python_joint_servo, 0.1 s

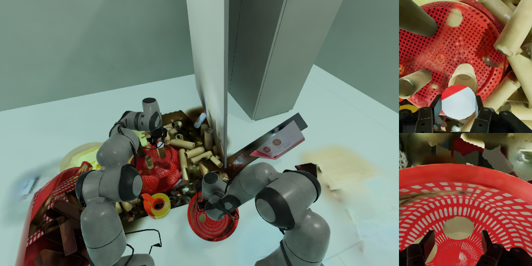R joints 3 18 29 -144 -24 158 28, 374 -39 36, 1 0 -100, 41 -91 0, 69. L joints 10 29 -16 -84 9 111 -54, 695 279 259, 0 1 -100, 72 -69 -1, 51. Camera -78 8 1180, 69 1 -73, 0 -100 -1
right.servo_j([0.045, 0.322, 0.502, -2.515, -0.427, 2.765, 0.485])
right.gripper.move(0.069)
left.servo_j([0.178, 0.507, -0.279, -1.460, 0.153, 1.937, -0.944])
left.gripper.move(0.051)

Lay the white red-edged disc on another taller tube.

right.servo_j([0.079, 0.371, 0.461, -2.492, -0.472, 2.787, 0.520])
left.servo_j([0.183, 0.554, -0.280, -1.407, 0.157, 1.931, -0.907])
left.gripper.move(0.011)
